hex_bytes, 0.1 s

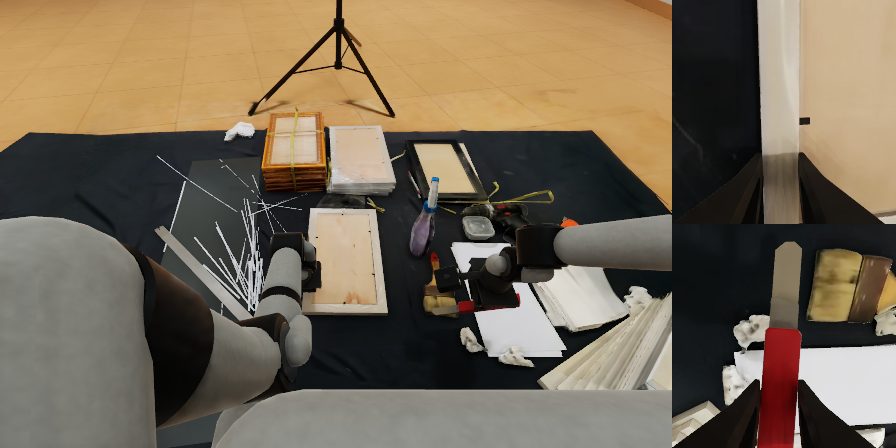R 304 606 369, 1 100 7, 1 -7 100, 23. L -66 727 486, 14 95 29, 99 -14 -1, 23. Base. Camera 751, 1 71 70, 100 -1 0

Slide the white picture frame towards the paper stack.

800800800800800800FFF7C18247F98037EF806DEB800800800
